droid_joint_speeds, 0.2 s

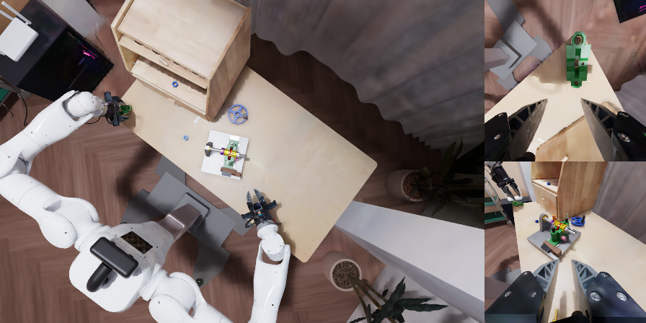R joints 33 2 -57 -112 56 9 35, 388 -227 164, 40 68 -61, 87 -49 2, 21. L joints -31 4 53 -96 142 -38 41, 359 459 83, 26 -11 -96, 63 78 9, 57. Camera 429 -148 1280, 4 3 -100, 58 -81 0

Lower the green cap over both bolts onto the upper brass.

[0.00, 0.00, 0.00, 0.00, 0.00, 0.00, 0.00, 0.77, 0.05, -0.04, 0.00, 0.11, 0.13, -0.03, 0.06, 0.33]
